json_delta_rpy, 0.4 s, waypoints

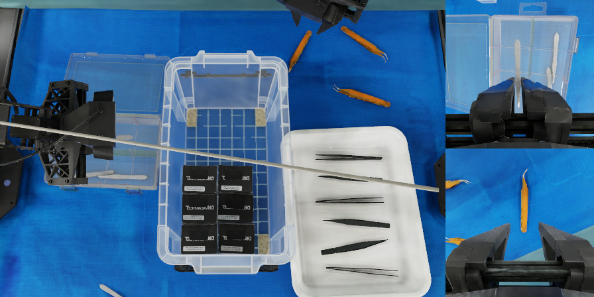R 290 -144 84, -17 9 -98, 46 89 0, 36. L 62 209 98, 22 -34 -92, -98 -3 -22, 6. Camera -163 -2 766, 30 2 -95, 2 -100 -1

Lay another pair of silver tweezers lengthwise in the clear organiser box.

{"right": {"position": {"x": 0.0, "y": 0.0, "z": -0.2}, "rotation": {"roll": -0.1, "pitch": 0.0, "yaw": 0.1}, "grip": 0.50}, "left": {"position": {"x": 18.3, "y": -7.9, "z": -7.0}, "rotation": {"roll": -0.5, "pitch": -0.2, "yaw": 0.1}, "grip": 0.00}}
